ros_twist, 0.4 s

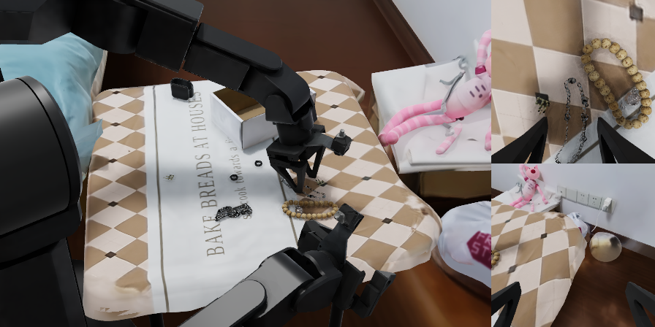R 436 -280 70, 92 0 -39, 0 -100 1, 99. L 530 -60 22, 6 -27 -96, -96 -28 1, 48. Camera -76 -633 764, 48 59 -65, 77 -63 0

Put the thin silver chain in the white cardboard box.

right_twist: {linear: {x: 0.000, y: 0.000, z: 0.000}, angular: {x: 0.00, y: 0.00, z: 0.00}}
right_gripper: {position: 0.099}
left_twist: {linear: {x: -0.006, y: 0.002, z: -0.011}, angular: {x: 0.00, y: 0.00, z: 0.00}}
left_gripper: {position: 0.047}
